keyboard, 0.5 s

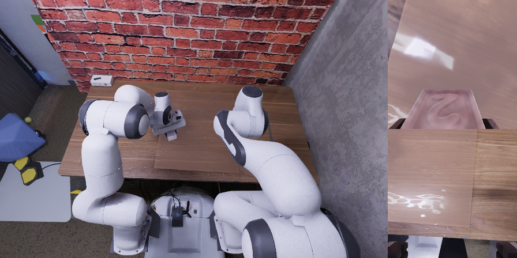R 210 807 458, 0 100 -2, 100 0 2, 78. L -118 1074 600, 11 95 -28, 93 0 38, 52. Camera 1111, 2 86 51, 100 -2 0

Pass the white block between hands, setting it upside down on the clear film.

R> a3 f4 w10 k3 e2 j2 L> r19 l1 x5
